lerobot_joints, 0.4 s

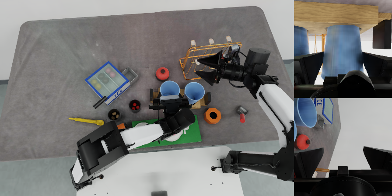R joints -7 85 53 -5 -71 56, 353 -181 220, 38 91 -18, 9 16 98, 82. L joints -67 117 67 12 -56 -35, 314 -79 77, 92 -7 -38, 8 100 -1, 75. Camera 35 33 796, 35 -2 -94, -8 -100 -1
{"right_j1.pos": -7.0, "right_j2.pos": 84.5, "right_j3.pos": 53.2, "right_j4.pos": -4.8, "right_j5.pos": -70.9, "right_j6.pos": 56.0, "right_grip.pos": 94, "left_j1.pos": -67.4, "left_j2.pos": 117.3, "left_j3.pos": 66.7, "left_j4.pos": 11.6, "left_j5.pos": -56.5, "left_j6.pos": -35.0, "left_grip.pos": 85}

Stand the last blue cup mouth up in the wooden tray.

{"right_j1.pos": -7.4, "right_j2.pos": 82.7, "right_j3.pos": 54.1, "right_j4.pos": -12.2, "right_j5.pos": -68.4, "right_j6.pos": 51.7, "right_grip.pos": 95, "left_j1.pos": -68.6, "left_j2.pos": 116.1, "left_j3.pos": 66.0, "left_j4.pos": 9.9, "left_j5.pos": -57.4, "left_j6.pos": -36.6, "left_grip.pos": 100}
